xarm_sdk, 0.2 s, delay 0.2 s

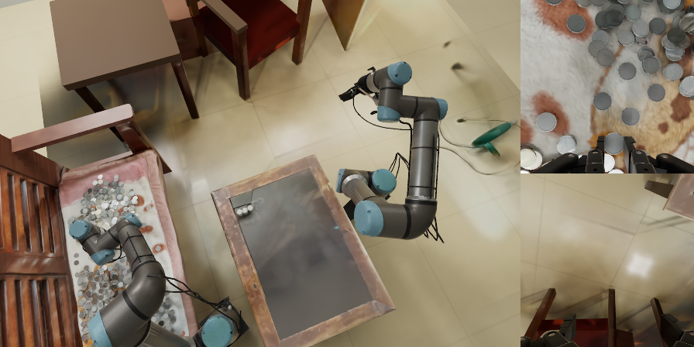R 373 -540 438, 50 -3 -86, 2 100 -3, 87. L 628 656 41, 1 3 -100, 5 100 3, 23. Camera 6 259 1505, 28 -24 -93, -64 -76 0
right.set_servo_cartesian([373.1, -540.1, 437.7, -178.2, 30.1, 179.8])
right.set_gripper_position(848)
left.set_servo_cartesian([628.4, 655.6, 41.4, 178.1, 0.5, 177.3])
left.set_gripper_position(227)

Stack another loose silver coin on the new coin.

left.set_servo_cartesian([629.3, 656.0, 44.4, 178.1, 0.7, 177.4])
left.set_gripper_position(0)
